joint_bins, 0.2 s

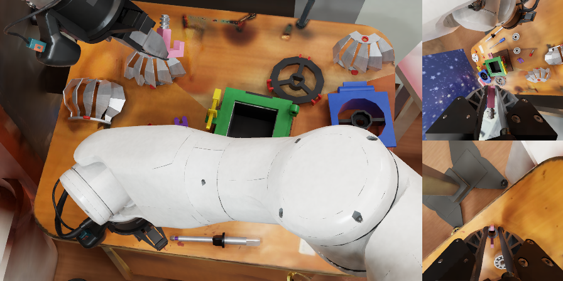R joints -24 -107 -36 -46 17 24 49, 344 124 13, 2 -1 -100, 75 66 1, 20. L joints -27 -67 64 -73 54 -38 42, 482 74 301, -5 -57 -82, 55 67 -50, 13. Camera 95 19 924, 39 -1 -92, -2 -100 0

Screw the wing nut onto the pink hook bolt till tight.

128 128 128 129 128 128 129 0 128 128 128 128 128 128 128 0
